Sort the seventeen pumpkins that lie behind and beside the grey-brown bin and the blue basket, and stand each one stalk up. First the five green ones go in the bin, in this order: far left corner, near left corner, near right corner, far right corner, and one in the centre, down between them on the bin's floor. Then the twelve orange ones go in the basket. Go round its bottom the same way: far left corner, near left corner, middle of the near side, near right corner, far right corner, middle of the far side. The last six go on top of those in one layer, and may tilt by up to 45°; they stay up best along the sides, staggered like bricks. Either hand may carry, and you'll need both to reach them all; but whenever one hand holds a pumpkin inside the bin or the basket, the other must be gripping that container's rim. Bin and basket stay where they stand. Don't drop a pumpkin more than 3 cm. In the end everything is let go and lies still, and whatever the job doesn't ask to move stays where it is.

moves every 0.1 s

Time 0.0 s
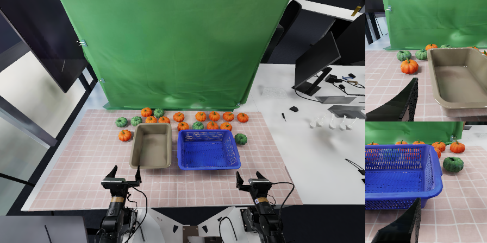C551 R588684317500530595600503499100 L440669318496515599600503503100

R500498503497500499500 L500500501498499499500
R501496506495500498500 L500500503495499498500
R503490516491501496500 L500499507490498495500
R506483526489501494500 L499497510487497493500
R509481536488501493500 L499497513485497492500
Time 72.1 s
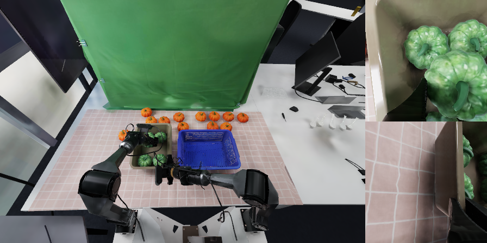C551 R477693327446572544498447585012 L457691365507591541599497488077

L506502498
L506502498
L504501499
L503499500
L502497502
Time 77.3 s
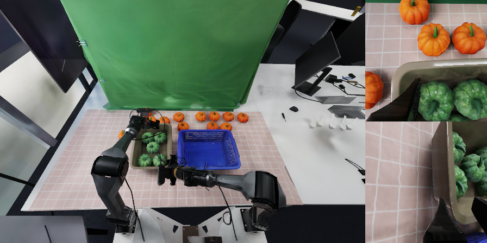C551 R482687324447572544502449586041 L454681392500584554600500500094

R512483488 L487500527500496501500
R517485491496503501500 L486504528500496501500
R524484493493506502500 L485506532500495501500
R530481494492509502500 L483507539501494501500
R522485497494507502500 L486508527500496501500
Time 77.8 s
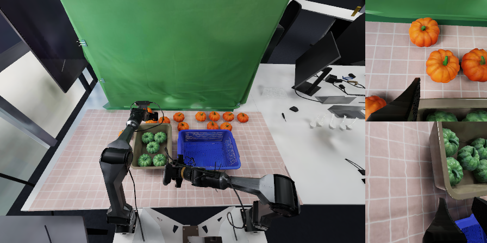C551 R491679320449575542511457590041 L450681406496582557600501505094

R524489503494507502500 L486511527500496501500
R528491507493508502500 L485513531501495500500
R533490510492510502500 L483515537502495500500
R523492507494507501500 L486514526500496500500
R524494509494508501500 L485515526501496500500
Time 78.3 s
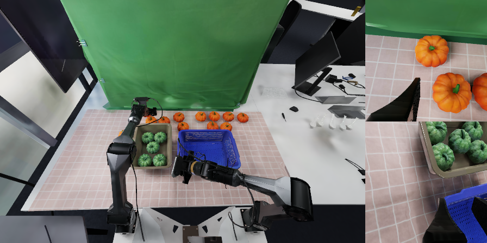C551 R501675322452577541525467591041 L446684420493579561600501510094

R528494512494509502500 L484517530502495500500
R533494516493511502500 L482519535503494500500
R536494518492512503500 L483522531503495500500
R538495519492513503500 L485523524502496500500
R534495517492512503500 L487520518501496500500
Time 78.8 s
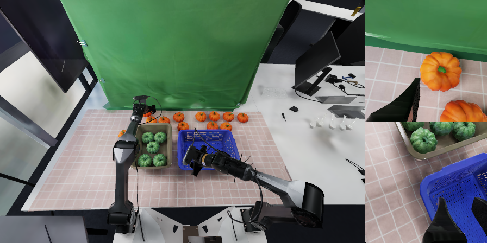C551 R516673329456580540542479588041 L441691432490576565599500515094

R534496517492512503500 L491513512
R535496519492512503500 L493507505
R533496518493511503500 L494504501
R534497518494511503500 L494504500
R535496520494512504500 L495504500
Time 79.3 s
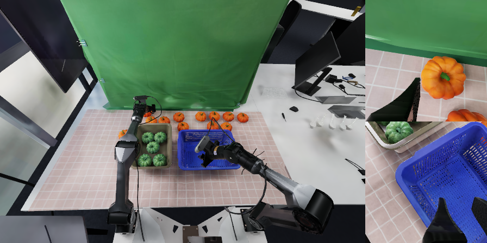C551 R530671337461583539560491580041 L441692434489575566599500516094

R534496519494511504500 L495505499
R534496519494511504500 L494505499
R535494520494512505500 L495505499
R533494520495511505500 L495505499
R534495520494512505500 L494506499
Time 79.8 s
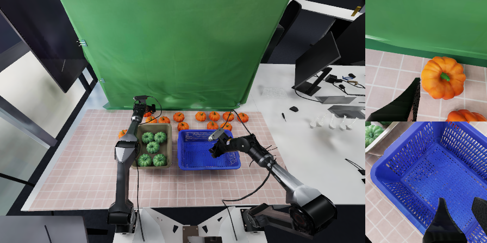C551 R545670344462585537574503567041 L441692434489575566599500516094

R535497521494512505500 L495505499
R534499520494511505500 L495505499
R535500520494511505500 L495505499
R537500521493511505500 L495505499
R536500520493511505500 L495505499
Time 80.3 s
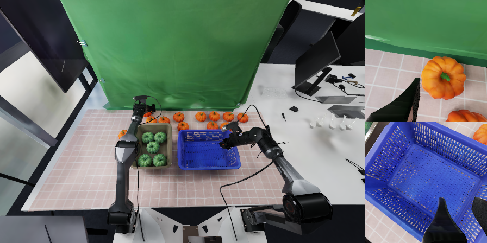C551 R560669352463586536585515551041 L440692434489575566599500517094

R536501520493511506500 L495505499
R537501520494511507500 L496504499
R537501520494511507500 L498502500
R537502521494511507500
R537504522494511508500
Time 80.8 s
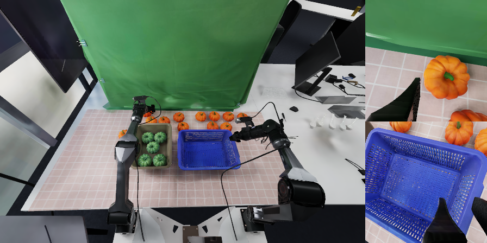C551 R576669360461585535591528532041 L440693434489575565598500517094

R534504520494510507500
R533509521493511509500
R531512523491512510500
R523511519493510509500
R512515517492509508500
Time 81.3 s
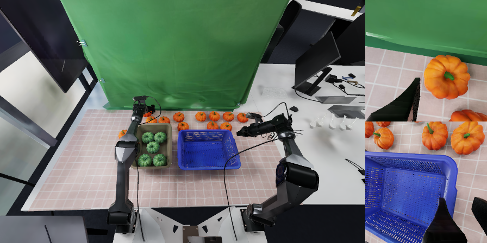C551 R588673368457584533590541513041 L439693434489576565598500517094

R504517516493507508500
R501518516493507507500
R501515513494505506500
R499513510496504504500
R497511507497502503500
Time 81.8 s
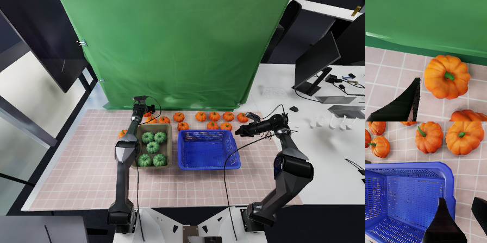C551 R588679373453583529587549502041 L439693434489576565598500517094

R496510506498501503500
R495509507498501502500
R494509507499501502500
R494508507499501502500
R495509507499501502500
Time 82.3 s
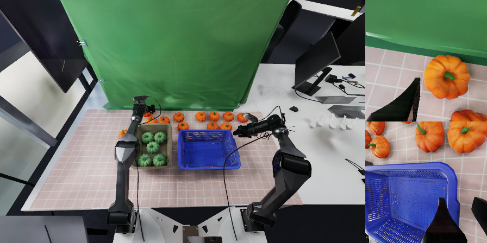C551 R586682373450583526586552498041 L439693434489576565598500517094

R496507506
R498505506
R499503505
R500502505
R500502505
R500502505
R500502505
R500502505
R500502505
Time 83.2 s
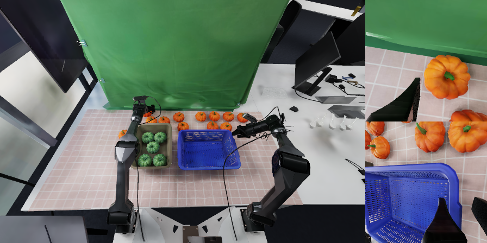C551 R585683374450583525585553497041 L439693434489576565598500517094

R500501504
R501501502
hold
hold
R498505502 L497504506501500500500
R495509504 L495507512503500500500
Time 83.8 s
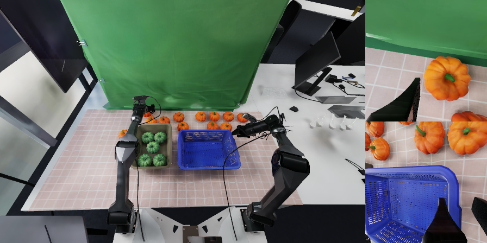C551 R585684375450582526585553497041 L439693435489575565598500518094

R491515505 L495518514
R488520505 L496527514502499500500
R488520504 L499528512
R490518503 L501525510
R492514502 L501516508
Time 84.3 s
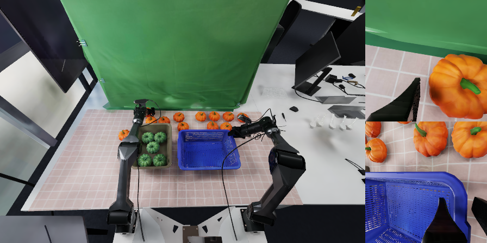C551 R581690377450582526585552498041 L437705439487575565598501518094

R494511501 L502509507
R497507500500500500495 L502502506503500499495
R498504498500500500495 L502498505503500499495
R499503498500499500490 L502496504502500499490
R499502498500499500490 L502496503502500499490
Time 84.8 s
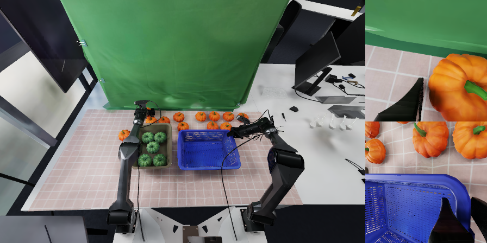C551 R580692378450582527585553497031 L437707440487574566598500518084

R499502498500499500490 L502497502502500499490
R499502498499499500490 L502499501501500499490
R500502498499499500490 L502499501501500499490
R499502498499499500490 L502498501501500499490
R499501498500499500491 L502498501501500499490
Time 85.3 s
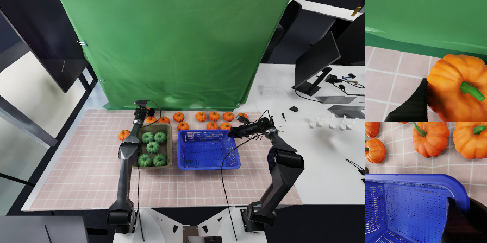C551 R579692378450582527585553498018 L437707440488574566598500518075

R500501498500500500495 L502498501501500499490
R500501498500500500495 L502498501501500499495
R499501498499500500495 L502498501501500499495
R500501498499500500505 L501492500501500500495
R500501498 L501485498501499500505
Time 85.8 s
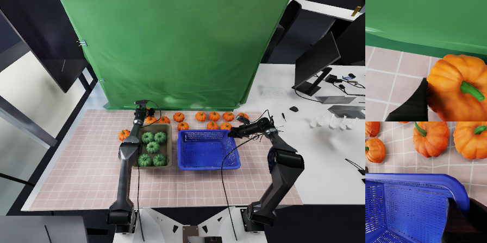C551 R579692378450582527585553498018 L437707440487574566598500518075

R499500498 L504473493
R500500498 L507461488500498500500
R500500498 L513458483499498501500
R499500498 L521460480498498502500
R500500498 L525466479498498501500
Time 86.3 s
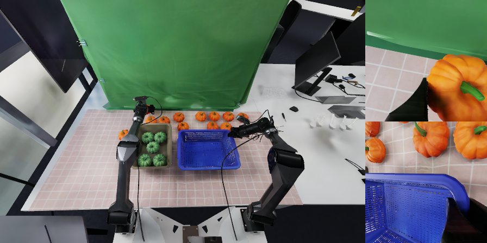C551 R579692378450582527585553498018 L440693435485575565598501521075

R500500498 L529473477497498501500
R500500498 L531477475497498501500
R500500498 L533479474496498501500
R500500498 L534482473497498501500
L535484472497498501500
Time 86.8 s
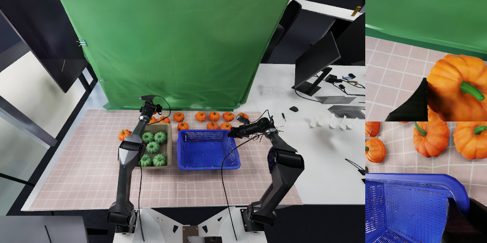C551 R579692378450582527585553498018 L454685426483577562597502523075

L535486472497498501500
L523490480
L522491480
L525491477499498502500
L530490472498498502500
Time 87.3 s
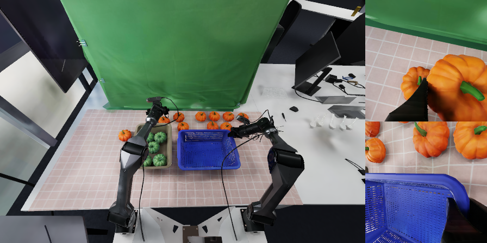C551 R579692378450582527585553498018 L466682417482578559597504525075

L523491479
L524492478
L525492475
L528492471499498501500
L522492479
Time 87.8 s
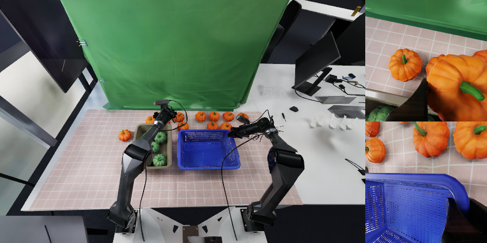C551 R579692378450582527585553498018 L476680409481579558597504525075

L522493478
L523494475
L526493470
L521494477
L521494477501498501500
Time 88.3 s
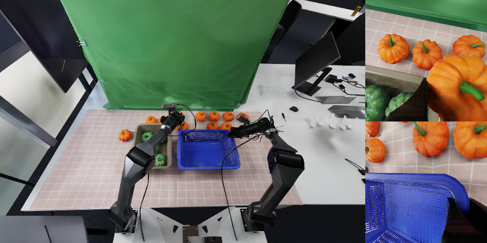C551 R579692378450582527585553498018 L489678400481579558597504525075

L522494474
L525495470
L519495477
L519496476
L521496474
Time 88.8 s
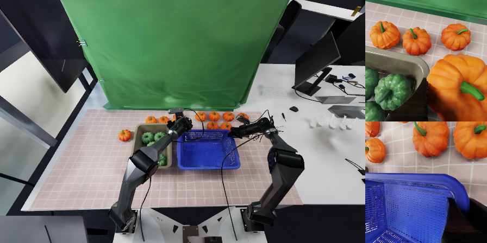C551 R579692378450582527585553498018 L499677391481578559596504526075

L525497469501499501500
L519497476
L517499478
L516500479
L515500479502498502500
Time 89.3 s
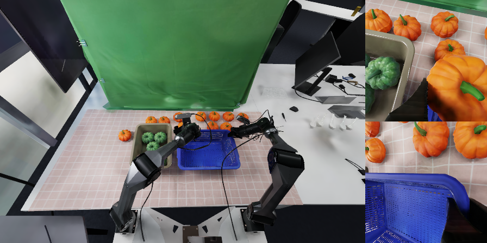C551 R579692378450582527585553498018 L509678382482578560597503526075

L516501479
L511501484
L507503488
L504505490
L504506491
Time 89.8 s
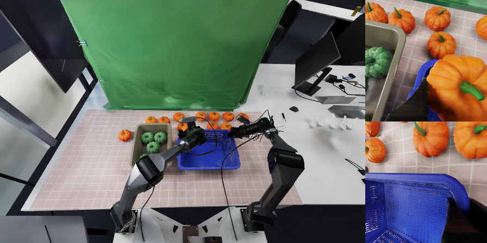C551 R579692378450582527585553498018 L514678376482577561597502526075

L503508492500499503500
L503508492500499503500
L502509493500499503500
L503508493500499503500
L501507494499499503500
